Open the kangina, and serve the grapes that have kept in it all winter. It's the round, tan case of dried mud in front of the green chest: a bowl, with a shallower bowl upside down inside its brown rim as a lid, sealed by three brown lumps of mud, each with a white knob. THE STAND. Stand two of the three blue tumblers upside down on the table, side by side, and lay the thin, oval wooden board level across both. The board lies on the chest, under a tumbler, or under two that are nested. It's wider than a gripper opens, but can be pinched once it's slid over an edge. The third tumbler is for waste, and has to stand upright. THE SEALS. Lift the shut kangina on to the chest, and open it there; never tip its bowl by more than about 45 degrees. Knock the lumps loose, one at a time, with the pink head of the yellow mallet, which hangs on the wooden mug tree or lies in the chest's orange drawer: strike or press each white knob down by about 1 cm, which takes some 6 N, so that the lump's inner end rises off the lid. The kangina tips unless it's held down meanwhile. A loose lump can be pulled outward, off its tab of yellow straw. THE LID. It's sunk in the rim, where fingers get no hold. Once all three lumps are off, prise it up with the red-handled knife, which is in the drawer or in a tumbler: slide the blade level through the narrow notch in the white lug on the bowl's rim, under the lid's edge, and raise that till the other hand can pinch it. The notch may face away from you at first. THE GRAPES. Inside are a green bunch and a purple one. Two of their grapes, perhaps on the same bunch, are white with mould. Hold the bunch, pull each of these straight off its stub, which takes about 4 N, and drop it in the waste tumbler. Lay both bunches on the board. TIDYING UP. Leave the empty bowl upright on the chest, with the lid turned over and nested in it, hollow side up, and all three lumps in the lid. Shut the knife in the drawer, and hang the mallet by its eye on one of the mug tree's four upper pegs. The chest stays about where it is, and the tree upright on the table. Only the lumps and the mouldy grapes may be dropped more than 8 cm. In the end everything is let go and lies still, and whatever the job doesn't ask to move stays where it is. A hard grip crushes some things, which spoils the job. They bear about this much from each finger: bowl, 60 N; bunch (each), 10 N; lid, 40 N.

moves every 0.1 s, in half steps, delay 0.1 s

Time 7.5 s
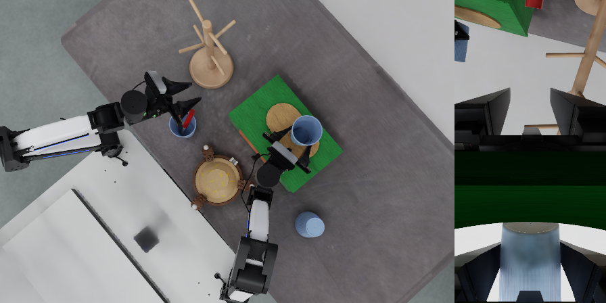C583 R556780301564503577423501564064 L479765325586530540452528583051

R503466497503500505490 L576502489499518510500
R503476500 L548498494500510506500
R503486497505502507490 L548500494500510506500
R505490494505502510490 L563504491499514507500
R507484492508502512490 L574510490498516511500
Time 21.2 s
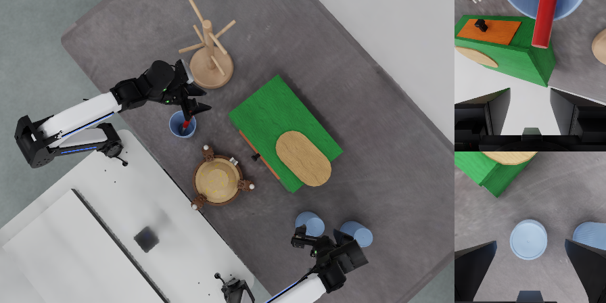C583 R565788232507591540599500484087 L486778321581559499471541587051

R500508497489502501500
R497510500489502501500
R497512500486502501500
R500508497489502501500
R501502493493502499500
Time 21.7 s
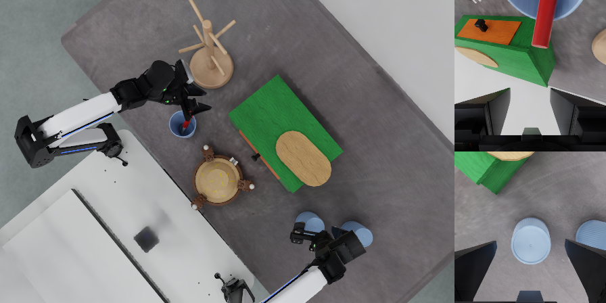C583 R564791234506594533599500484087 L486778321581559499471541587051

R501500493
R501500493
R499500492
R498500493
R500500494
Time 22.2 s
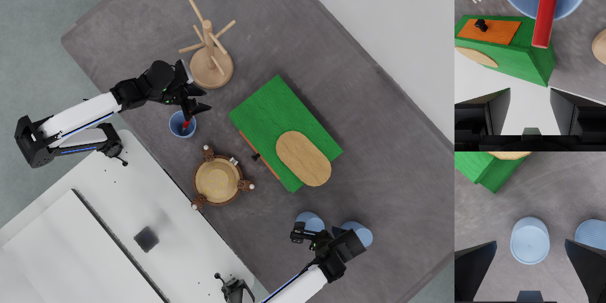C583 R565791233507594532599499483087 L486778321581559499471541587051

hold
hold
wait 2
R500518500
R500532500
R500538500
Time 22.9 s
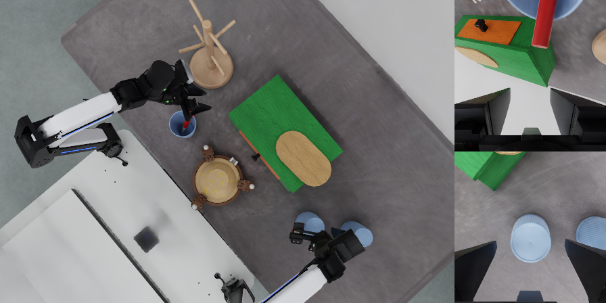C583 R564793233506595531598499483087 L486778321581559499471541587051

R502530501
R503524503
R503520503
R502518501
R502516501
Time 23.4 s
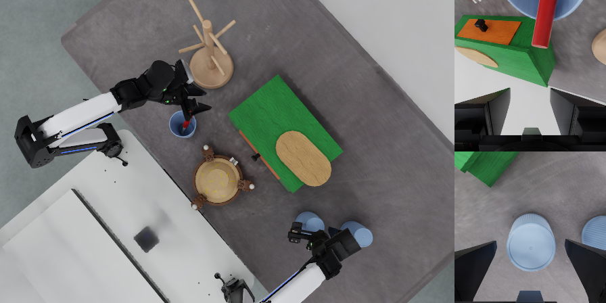C583 R564799233506595531598499483087 L486778321581559499471541587051

R502518501
R502518501
R500512500
R500506500
hold
